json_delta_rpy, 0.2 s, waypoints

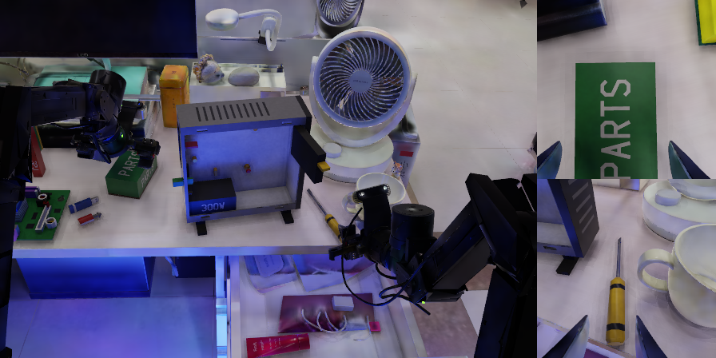R 422 -169 52, 80 43 -42, 47 -88 0, 33. L 535 291 63, 48 -3 -88, -8 -100 0, 81. Camera -246 -40 699, 77 4 -64, 9 -99 5

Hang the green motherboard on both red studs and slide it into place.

{"right": {"position": {"x": -0.1, "y": 0.1, "z": 0.1}, "grip": 0.39}, "left": {"position": {"x": -19.5, "y": 21.3, "z": 15.4}, "rotation": {"roll": 0.1, "pitch": 0.8, "yaw": 1.9}, "grip": 0.94}}
